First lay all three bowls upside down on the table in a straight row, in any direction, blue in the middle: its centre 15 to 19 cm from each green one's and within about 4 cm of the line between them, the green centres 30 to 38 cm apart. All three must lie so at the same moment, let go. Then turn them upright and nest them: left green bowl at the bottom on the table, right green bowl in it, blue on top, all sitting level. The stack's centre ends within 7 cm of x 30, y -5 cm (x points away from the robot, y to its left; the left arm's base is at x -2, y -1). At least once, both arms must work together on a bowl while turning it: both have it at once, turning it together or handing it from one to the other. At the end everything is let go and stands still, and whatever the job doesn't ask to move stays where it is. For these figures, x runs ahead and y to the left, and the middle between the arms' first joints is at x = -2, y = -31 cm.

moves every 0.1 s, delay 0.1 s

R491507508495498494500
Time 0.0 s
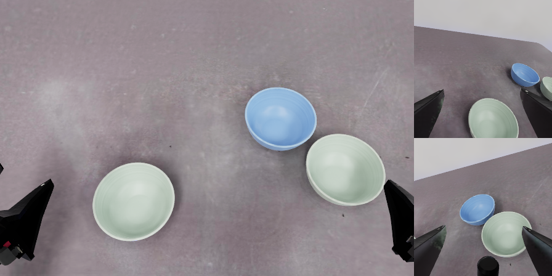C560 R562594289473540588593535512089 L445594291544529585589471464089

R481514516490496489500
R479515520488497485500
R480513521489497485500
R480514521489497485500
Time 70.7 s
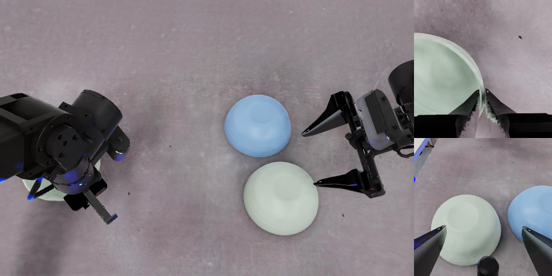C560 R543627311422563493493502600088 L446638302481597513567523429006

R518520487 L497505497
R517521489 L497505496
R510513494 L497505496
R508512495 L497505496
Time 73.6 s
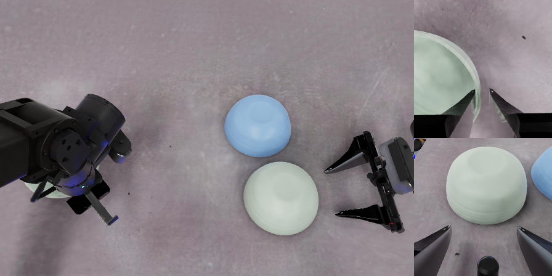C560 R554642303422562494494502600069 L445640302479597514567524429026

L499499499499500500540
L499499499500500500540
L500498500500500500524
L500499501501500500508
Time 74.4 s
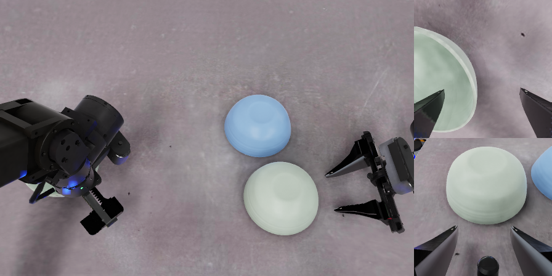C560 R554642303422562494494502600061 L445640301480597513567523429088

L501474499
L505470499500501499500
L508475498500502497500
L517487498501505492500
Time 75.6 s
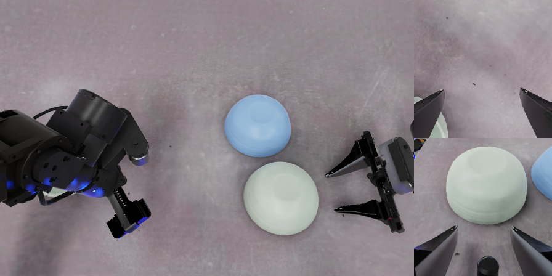C560 R554642303422562494494502600061 L468634301523595521553506416088

L540505504506513480500
L540505504506513480500
L540504504506512480500
L541504504506513480500
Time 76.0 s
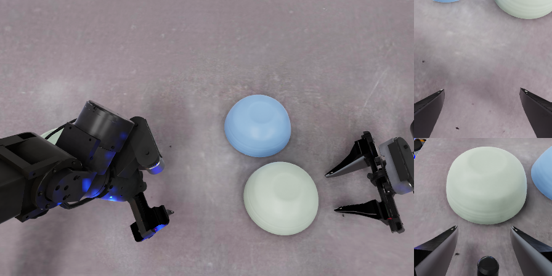C560 R554642303422562494494502600061 L482637302549585521541499409088

L540504503506513480500
L540503502506513480500
L540502502506513480500
L537501502506512481500
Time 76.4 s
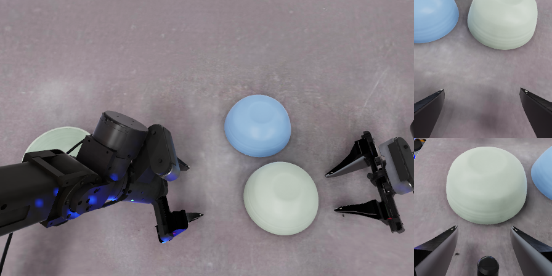C560 R554642303422562494494502600061 L496640302570570516526496404088

L531501501505510484500
L525500501505508486500
L516499500503505491500
L513498499502505493500
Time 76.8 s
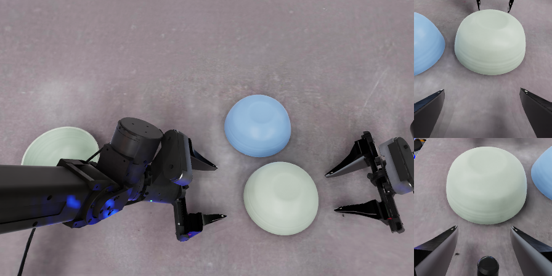C560 R554642303422562494494502600061 L506642303583555511514497401088

L513500498501505493500
L513500499501505493500
L512499499501504494500
L512498500502503494500
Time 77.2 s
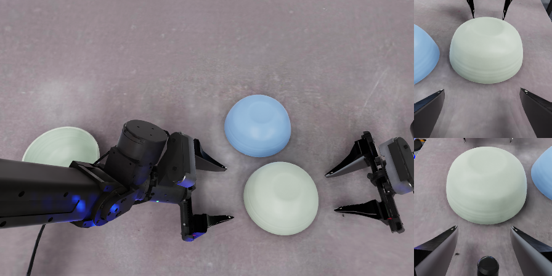C560 R554642303422562494494502600061 L510642303587549507510498400088

L511499499501503494500
L510499499501504494500
L509499499501503495500
L506499499501502497500
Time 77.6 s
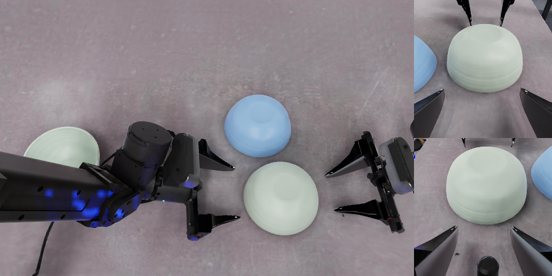C560 R554642303422562494494502600061 L513643303590544505506499400088

L504498499
L502499498
L502499498
L502499498
L502500498
L502500498
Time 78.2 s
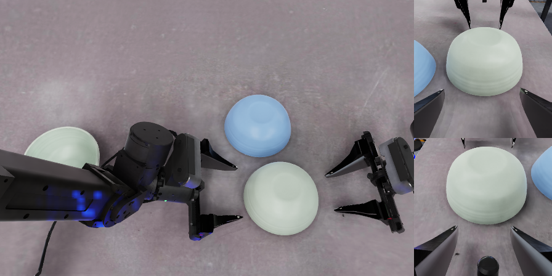C560 R554642303422562494494502600061 L514642303590543505506500400088

hold
hold
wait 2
R499507501 L503511499500500499494
R498514503501500501500 L506521498500500498494
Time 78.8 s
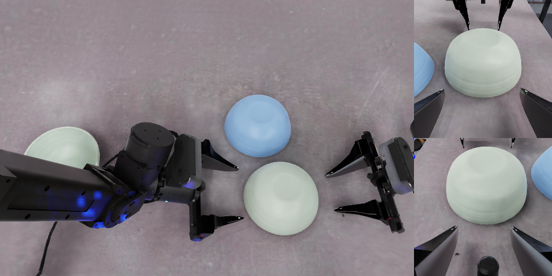C560 R554643303422562494494502600061 L514643302591542504505499400087

R492513503 L508518499
R487508502 L510508501
R483503502 L513502503
R483500502 L515502503
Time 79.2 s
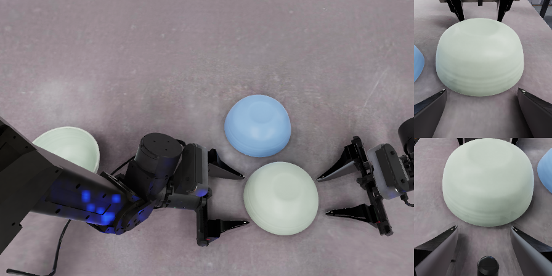C560 R551647303422563494493501600061 L518648301592540503504499400083

R488498502 L512502503
R491498501 L509502501
R490498499 L509502500
R488498499499500503500 L510502499
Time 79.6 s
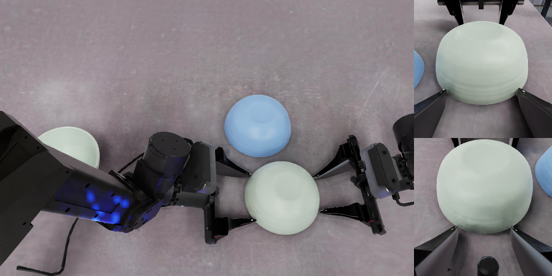C560 R550647304424565496495500600061 L520648303592540504504499400083

R488498498499499504500 L511502499
R487498498499499505500 L511502499
R487497498499499505500 L513494499
R487497498499499505500 L515487498
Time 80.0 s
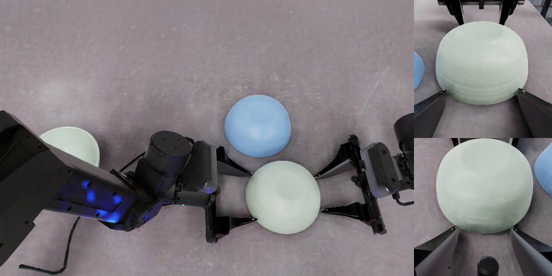C560 R550647304425566496495500600061 L521648303592540503504499400083

R487497498499499505500 L516481498
R487497498499499505500 L517474499
R487497498499499506500 L519469500502501496500
R488497498499499506500 L520465500503503494500
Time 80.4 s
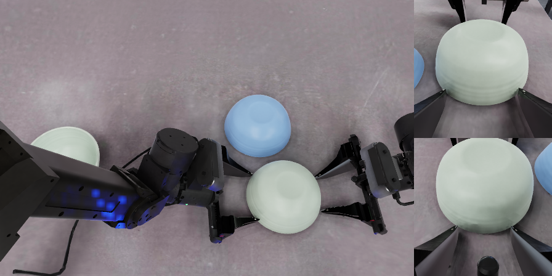C560 R551647304425566496495500600061 L521647303589546505508496400084

R489497498499499506500 L520463500504503494500
R489497498499498506500 L519463499505503494500
R488496497499498506500 L519466498505504494500
R488497496498499506500 L519470498505504495500
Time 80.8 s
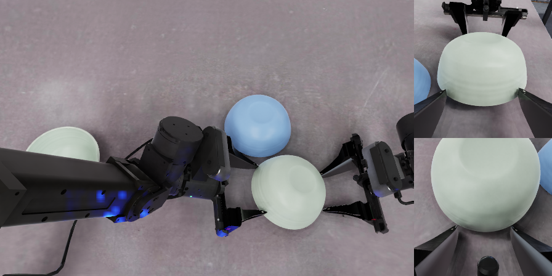C560 R551647305425566497496500600061 L523639303589545505508495400084

R489497496498499506500 L521473497504503496500
R489497495498498506500 L523475497504503496500
R490496495498498506500 L524481497503502498500
R491497495498498506500 L523490496
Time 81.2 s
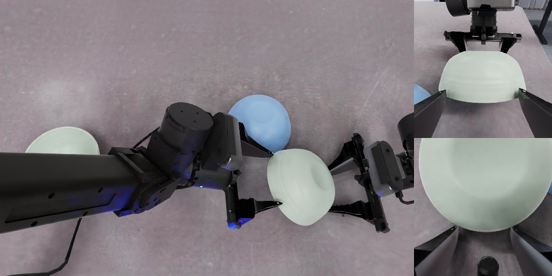C560 R552647305425566497496500600061 L529628304592539504505499400084

R494497496498499505500 L520497497
R497497496498499505500 L517502498497499504500
R501497497498499504500 L516505499497499505500
R503497497498500503500 L515508499496498506500
